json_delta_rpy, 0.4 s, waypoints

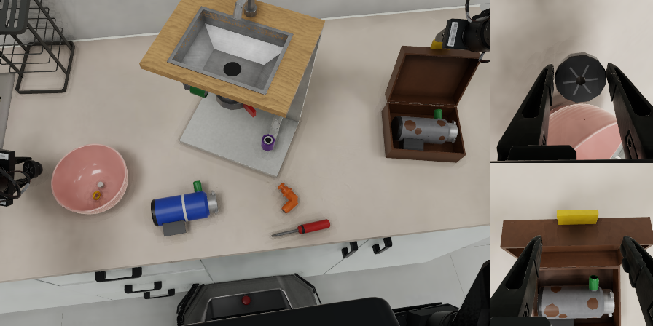R 510 -457 203, 60 -14 -79, -24 -97 0, 61. L 415 420 66, 54 -18 -82, 78 -26 57, 38. Camera 54 20 763, 41 -6 -91, -14 -99 0

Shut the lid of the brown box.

{"right": {"position": {"x": 32.6, "y": -6.8, "z": -43.2}, "rotation": {"roll": 0.2, "pitch": 0.4, "yaw": 1.4}, "grip": 0.57}, "left": {"position": {"x": 0.1, "y": -0.1, "z": -0.1}, "grip": 0.26}}
